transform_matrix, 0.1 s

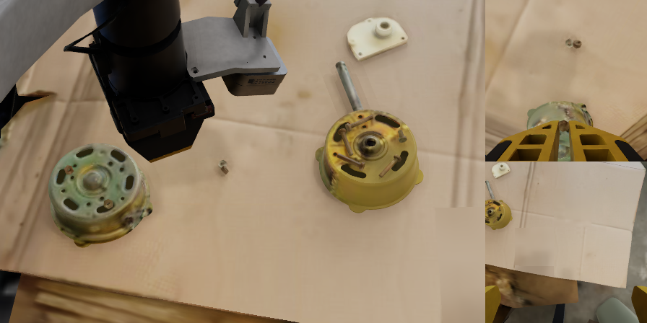R 278 -273 309, 46 1 -89, 0 -100 -1, 94. L 396 106 71, -3 2 -100, -91 -41 2, 5. Camera -5 -12 705, 51 7 -86, 4 -100 -6
right matrix: 0.888 0.004 0.459 0.278 -0.002 -1.000 0.011 -0.273 0.459 -0.011 -0.888 0.309; gripper: 0.094
left matrix: 0.414 -0.910 -0.033 0.396 -0.910 -0.415 0.020 0.106 -0.031 0.022 -0.999 0.071; gripper: 0.005

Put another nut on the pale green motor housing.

right matrix: 0.888 0.004 0.459 0.278 -0.002 -1.000 0.011 -0.273 0.459 -0.011 -0.888 0.310
left matrix: 0.610 -0.792 0.023 0.391 -0.792 -0.611 -0.002 0.139 0.015 -0.017 -1.000 0.088; gripper: 0.000
